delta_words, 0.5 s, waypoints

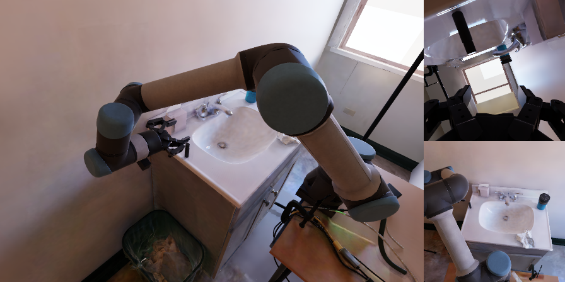R -51 493 604, 65 15 74, -67 -35 66, 67. Camera 626, 8 65 75, 99 -12 0

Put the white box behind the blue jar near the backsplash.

R left 23 down 26 away 37 tipaway 22 cw 10 tipleft 45 close 1
